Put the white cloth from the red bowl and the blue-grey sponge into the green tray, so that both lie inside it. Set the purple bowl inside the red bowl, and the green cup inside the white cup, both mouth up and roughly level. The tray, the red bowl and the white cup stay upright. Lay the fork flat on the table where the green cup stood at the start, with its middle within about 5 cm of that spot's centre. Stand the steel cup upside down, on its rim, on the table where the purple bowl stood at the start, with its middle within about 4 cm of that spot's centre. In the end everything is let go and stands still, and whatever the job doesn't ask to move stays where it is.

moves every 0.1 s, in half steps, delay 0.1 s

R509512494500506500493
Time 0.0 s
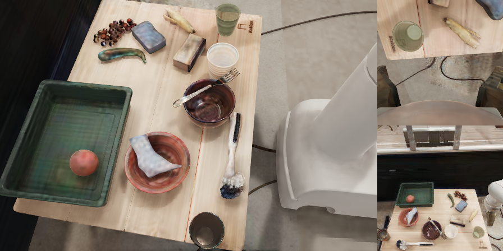C562 R515641450497600503597504477154e605539443

R517524491500512500493
R537552482498524498479
R554574473495534497482
R564586469495534497473
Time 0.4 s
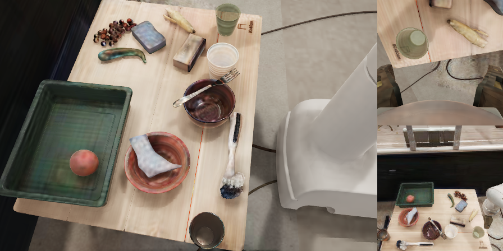C562 R522650446498600502592503461131e606540444

R562586469495536497481
R547562478497526496484
R532542485498516498492
R513518492498508500500
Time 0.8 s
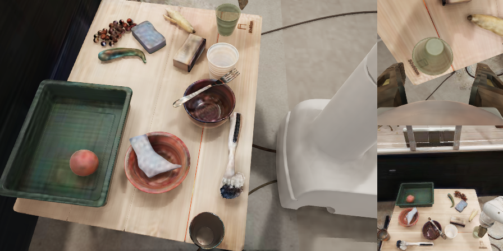C562 R531663441500600501582500443107e608542446

R506506499
hold
hold
R503514495
R507526493
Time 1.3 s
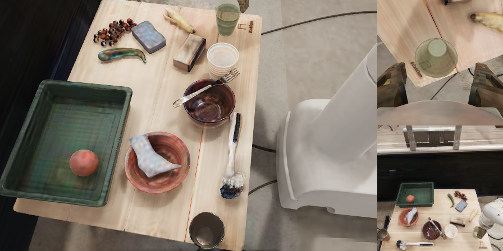C562 R531665441500600500582500442107e608544447

R509538492
R505544495
R504538497
R502530500
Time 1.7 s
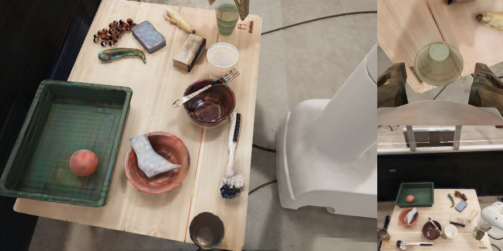C562 R532672439500600500582500442107e607546449

R500516500502498500461
R502508500502498500461
R500502500500500500476
R500500500500500500487
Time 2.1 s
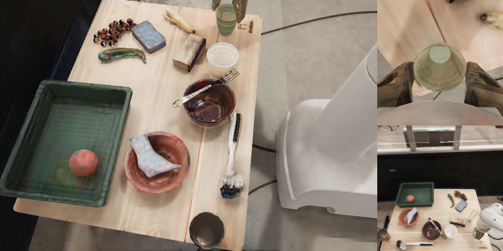C562 R533674440500600501582500443081e606547449

R500500500500500500488
R500500500500500500488
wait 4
R500484500
R500466500
R497428494
R494398489
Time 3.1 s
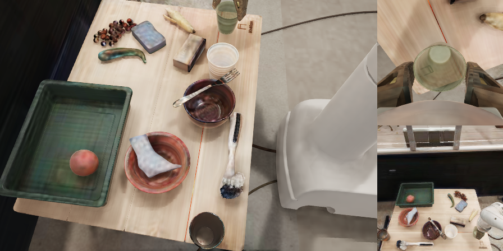C562 R533668438501600500582499443081e608543447

R487386460
R485388434
R482412404
R479432388
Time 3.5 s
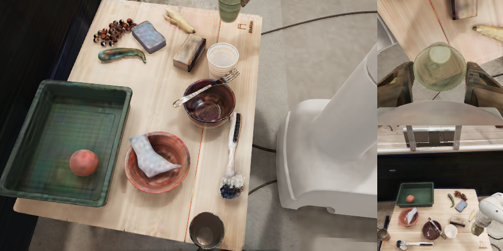C562 R531646423500600500581500442081e610534439

R479452374
R476464368
R477480372
R480490378
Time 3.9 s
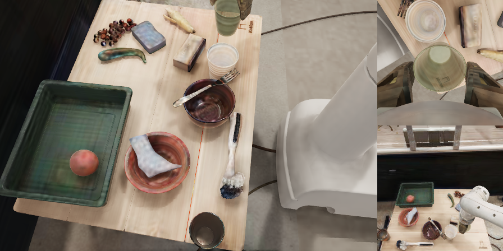C562 R527640401500600500581500441081e604530434

R487510419
R493526459
R498522486
R499508496
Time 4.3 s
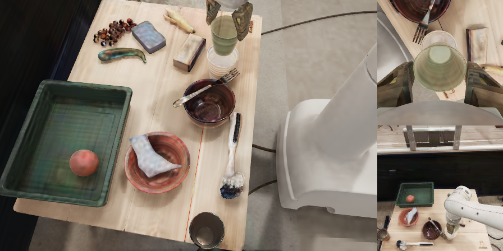C562 R525643390500600500582500443081e596531432

hold
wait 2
R498514500
R498528500
R502552500
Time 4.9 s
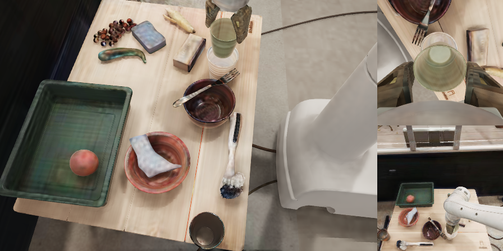C562 R525646390500600501582501443081e594532433

R502568500
R504566497
R504554497
R502538498
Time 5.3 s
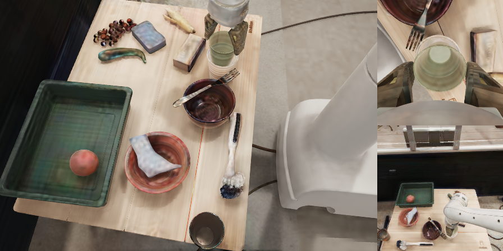C562 R525658390499600501582501443081e589537435

R502528500
R502514498500500500520
R502506500500500500520
R500500500500500500513
